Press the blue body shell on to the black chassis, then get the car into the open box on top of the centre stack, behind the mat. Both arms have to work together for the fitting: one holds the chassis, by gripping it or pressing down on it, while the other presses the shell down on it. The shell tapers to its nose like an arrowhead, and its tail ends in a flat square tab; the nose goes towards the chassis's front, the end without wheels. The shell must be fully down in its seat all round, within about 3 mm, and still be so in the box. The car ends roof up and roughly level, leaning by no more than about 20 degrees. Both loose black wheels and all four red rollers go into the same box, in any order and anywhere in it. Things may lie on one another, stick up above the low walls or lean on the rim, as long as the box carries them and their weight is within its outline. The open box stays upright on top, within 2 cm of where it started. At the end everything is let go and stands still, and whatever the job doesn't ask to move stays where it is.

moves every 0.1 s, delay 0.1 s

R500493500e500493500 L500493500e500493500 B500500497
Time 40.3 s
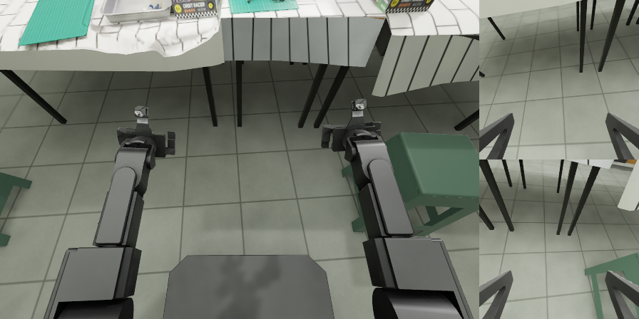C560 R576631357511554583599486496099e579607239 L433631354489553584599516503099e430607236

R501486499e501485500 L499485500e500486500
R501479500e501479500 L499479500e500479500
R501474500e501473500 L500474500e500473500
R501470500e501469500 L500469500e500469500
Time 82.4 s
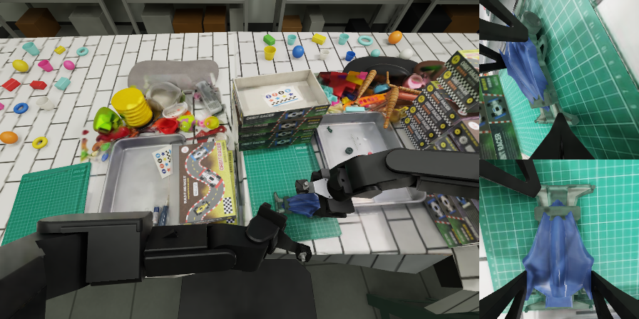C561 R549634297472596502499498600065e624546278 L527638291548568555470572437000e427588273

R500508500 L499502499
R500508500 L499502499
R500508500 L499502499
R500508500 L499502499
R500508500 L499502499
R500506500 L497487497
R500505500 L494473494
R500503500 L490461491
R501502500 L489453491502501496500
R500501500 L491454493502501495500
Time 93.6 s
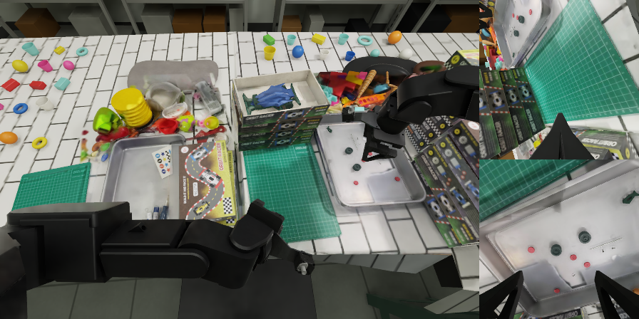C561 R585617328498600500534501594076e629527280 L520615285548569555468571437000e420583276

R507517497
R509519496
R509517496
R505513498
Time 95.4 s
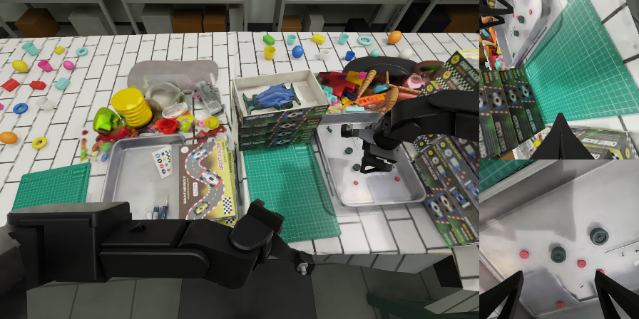C561 R589629326499600499535501594076e627532280 L520615285548569555468571437000e420583276

hold
R499508500500500499460
R499514500500500499460
R497516498500499500474
R499512499500500500495
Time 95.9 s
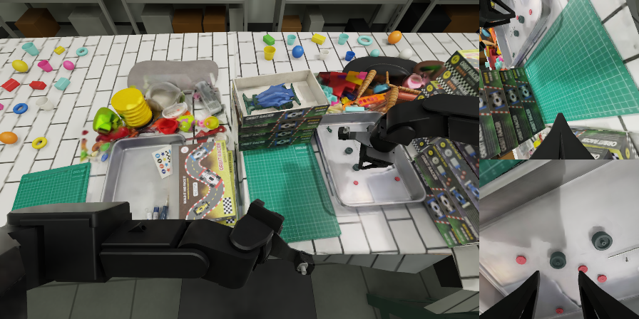C561 R588633325499600500534500594033e626534281 L520615285548569555468571437000e420583276

R500508500
R500507501
R500507500
R500507499
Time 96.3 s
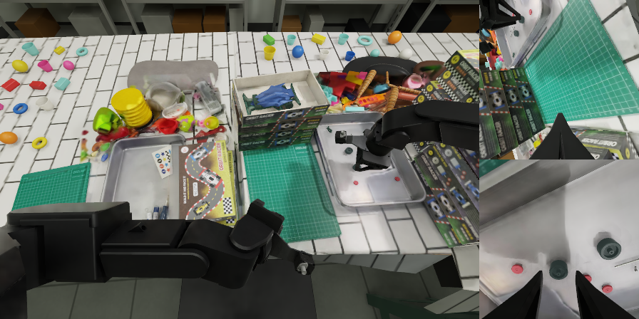C561 R588636326499600500535500594035e625536282 L520615285548569555468571437000e420583276

R500507499
R500505500
R500502501
hold
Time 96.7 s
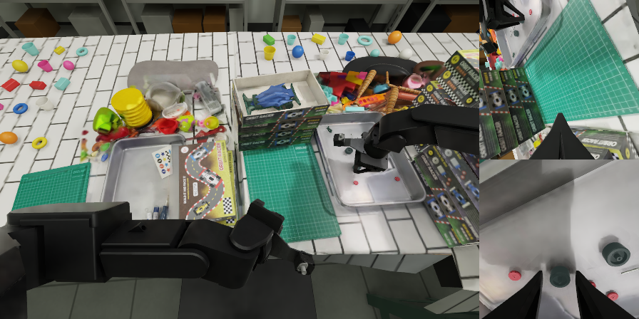C561 R588639325499600499535501594035e624538282 L520615285548569555468571437000e420583276

hold
hold
hold
R500500500500500500476
R500500500500500500476
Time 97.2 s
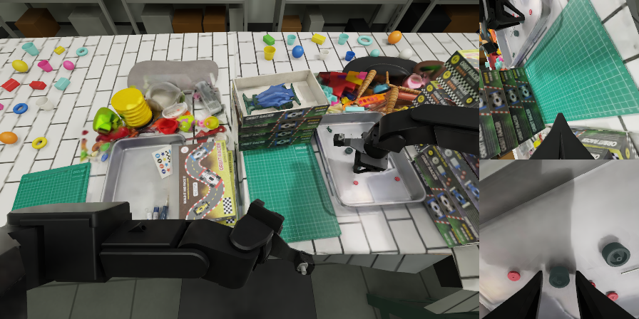C561 R588639325500600499535501594023e624538283 L520615285548569555468571437000e420583276

R500500500500500500488
R500500500500500500492
R500500500500500500492
R500500500500500500492
R500482500
R500465500
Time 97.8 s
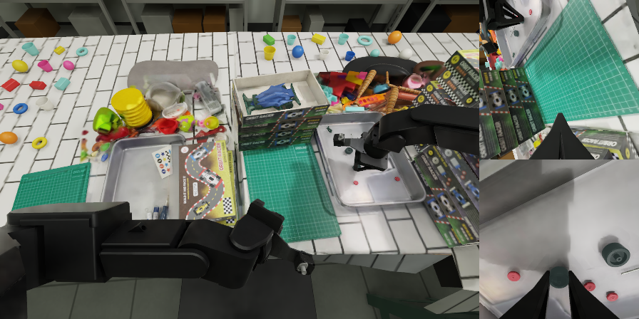C561 R588639325500600499535501594020e624537282 L520615285548569555468571437000e420583276

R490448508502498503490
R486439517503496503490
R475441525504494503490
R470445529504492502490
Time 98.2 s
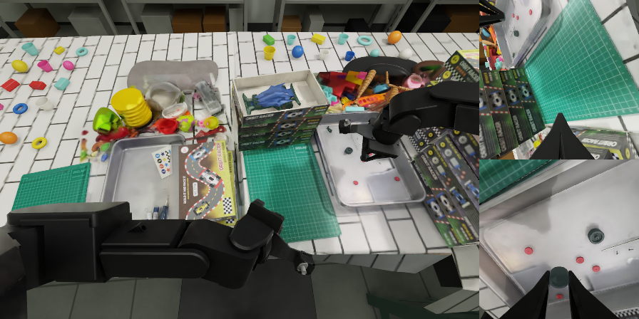C561 R586622327501600498532502595020e627529282 L520615285548569555468571437000e420583276

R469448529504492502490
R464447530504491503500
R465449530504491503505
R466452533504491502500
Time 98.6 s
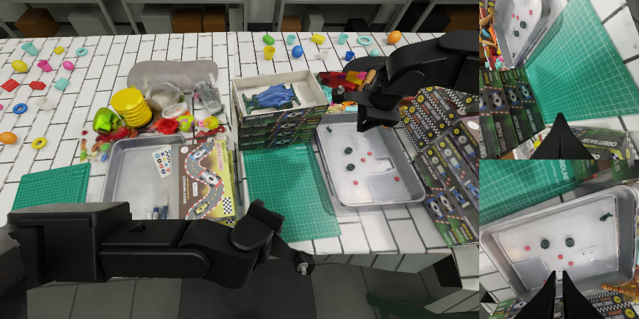C561 R576604337501600500522500598008e623522287 L520615285548569555468571437000e420583275

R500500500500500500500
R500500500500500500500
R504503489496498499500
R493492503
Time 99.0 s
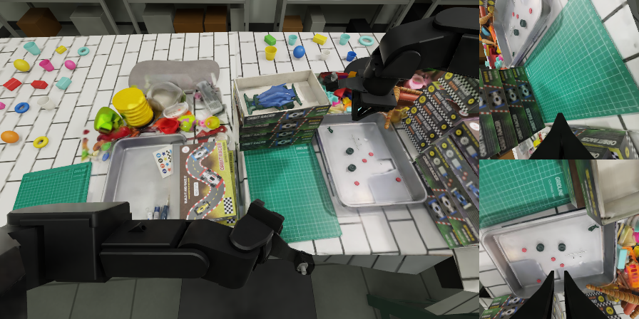C561 R572600339501600499517501599010e621520290 L520615285548569554468571437000e420583276

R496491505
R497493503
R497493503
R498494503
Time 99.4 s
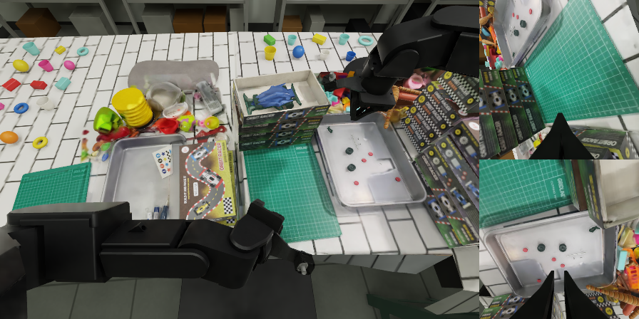C561 R572599340501600499516500599010e620520291 L520615285548569555468571437000e420583276

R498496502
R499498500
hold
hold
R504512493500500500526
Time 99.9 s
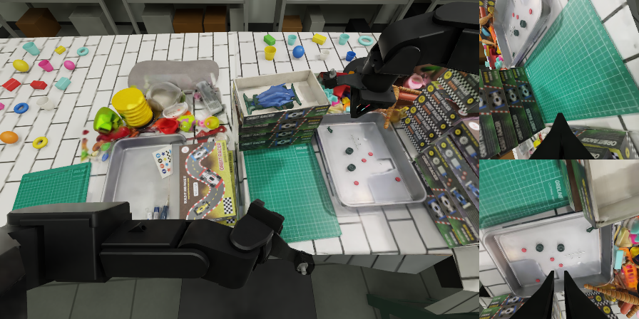C561 R571598341501600500516500599010e620520291 L520615285548569555468571437000e420583276

R510524487500501501526
R515534480498501500513
R520539476497502499500
R517536478
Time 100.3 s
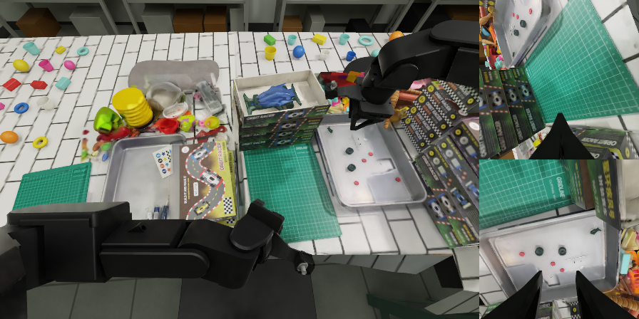C561 R573605338499600502516498599035e622523289 L520615285548569555468571437000e420583276

R517535478
R517536477
R517534477497501499500
R514526481497501499500
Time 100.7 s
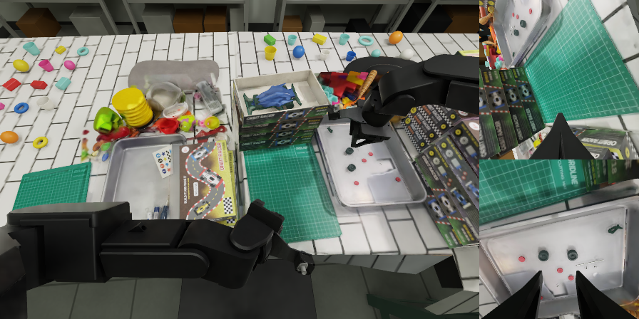C561 R577617333498600503516497599035e624528286 L520615285548569555468571437000e420583276

R513523487498501499500
R511521491
R513522490497502497500
R513520491497502497500
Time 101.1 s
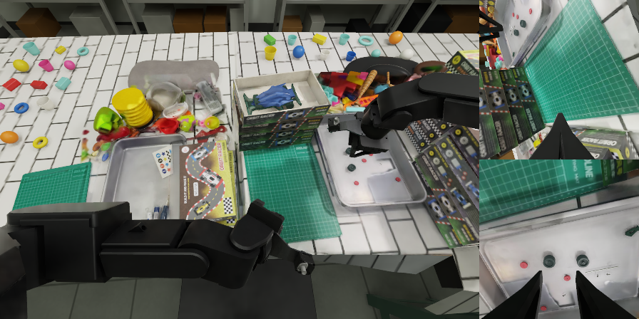C561 R579623330497600503516498599035e624531284 L520615285548569555468571437000e420583276

R511518493498502498500
R509516493
R508516493
R508516493
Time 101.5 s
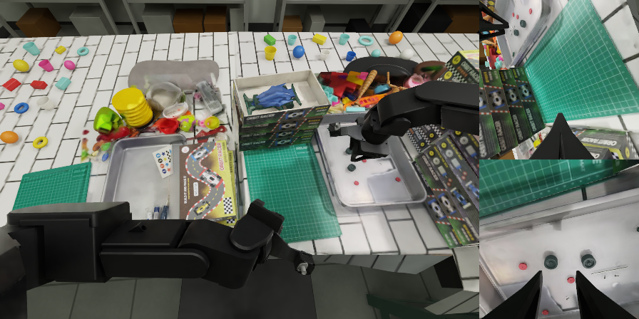C561 R581627329497600502518498598035e624533284 L520615285548569555468571437000e420583276

R507517493
R506515493
R506511494
R505508495
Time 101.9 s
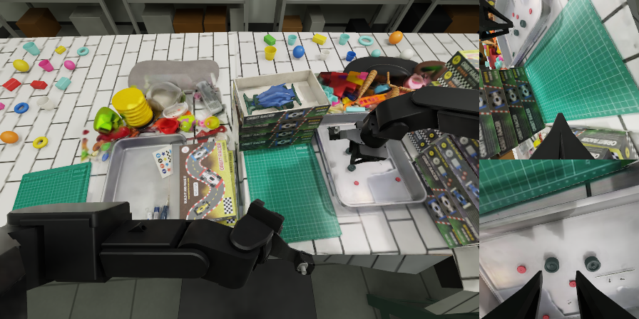C561 R581629328497600502518499598035e624534284 L520615285548569555468571437000e420583276

R506508495
R506508495
R506508495
R504506496
R502504498
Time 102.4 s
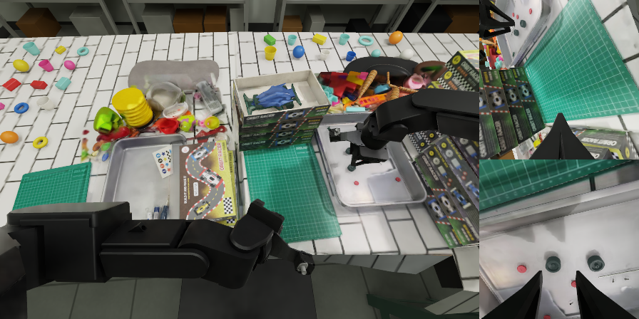C561 R582631327498600501518499598035e624534284 L520615285548569555468571437000e420583276

hold
hold
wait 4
R501505498
R502509496
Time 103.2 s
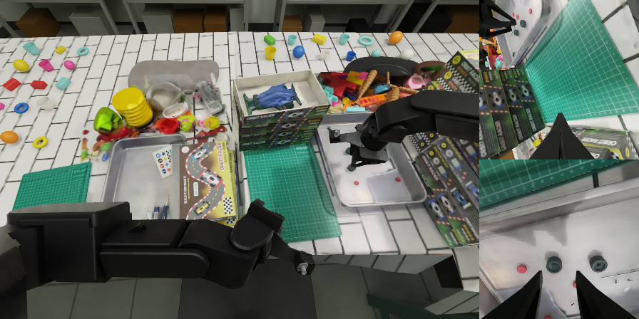C561 R583632327499600501518499598035e624535284 L520615285548569555468571437000e420583276

R503511494
R503508496
R502506499
R501506500
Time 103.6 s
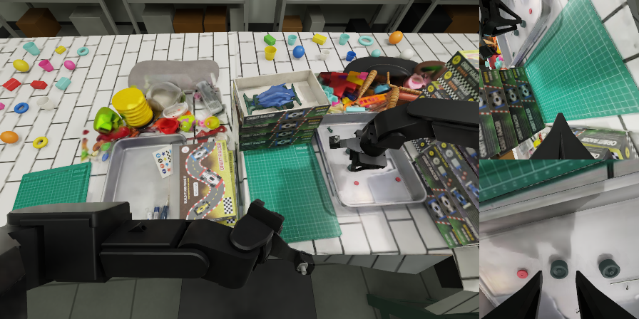C561 R583635325499600500518500598035e623536284 L520615285548569555468571437000e420583276

R500507499
R501508498
R501505499
R501502500
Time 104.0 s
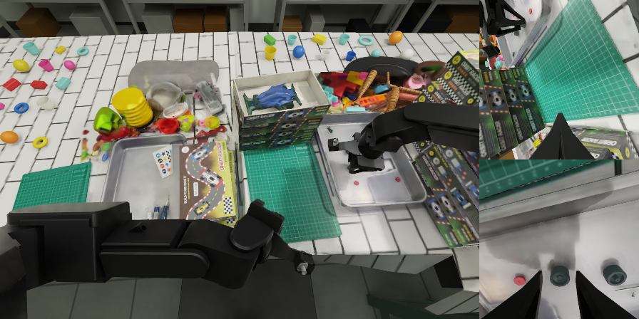C561 R584638325499600500518500598035e623538284 L520615285548569555468571437000e420583276

hold
hold
hold
R500500501501500500476
R500499501501500500476
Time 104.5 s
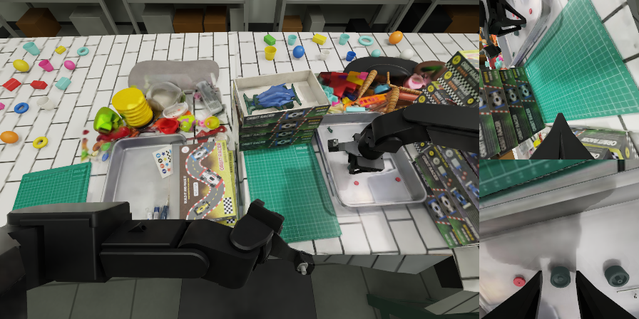C561 R584639325499600501518500598029e622538284 L520615285548569555468571437000e420583276

R500500499500500500488
R499499499500500500492
R499499499500500500492
R499499500500500501492
R499483500
R500466500
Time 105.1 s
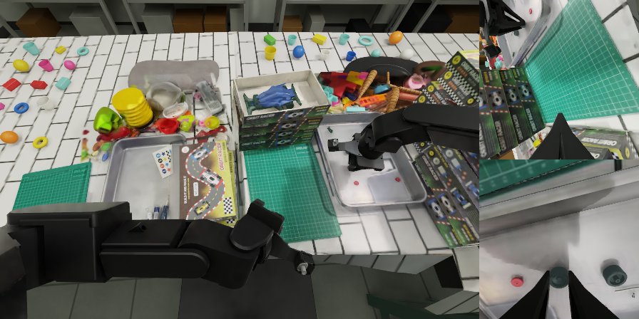C561 R584638325499600500518500598019e623537284 L520615285548569555468571437000e420583276

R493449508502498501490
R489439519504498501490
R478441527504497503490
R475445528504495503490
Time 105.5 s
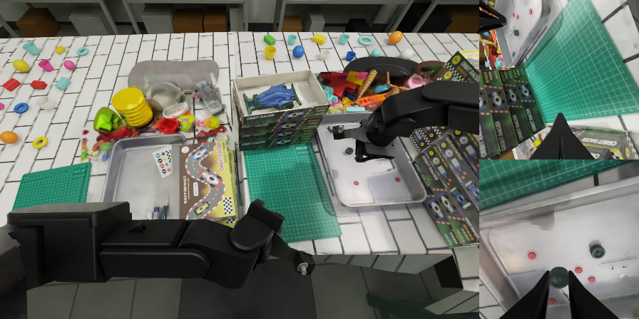C561 R581619327500600499516501599018e625529284 L520615285548569555468571437000e420583276

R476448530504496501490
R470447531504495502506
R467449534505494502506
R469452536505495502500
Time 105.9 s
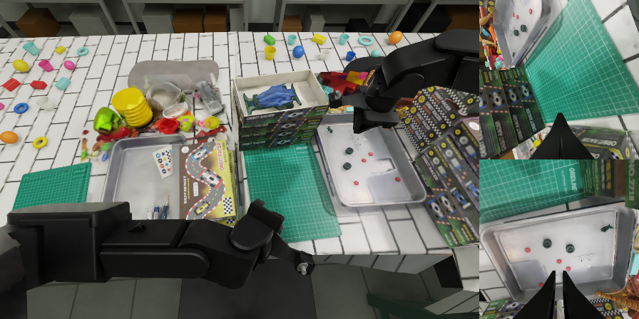C561 R573603336500600501511499599009e623522288 L520615285548569555468571437000e420583276

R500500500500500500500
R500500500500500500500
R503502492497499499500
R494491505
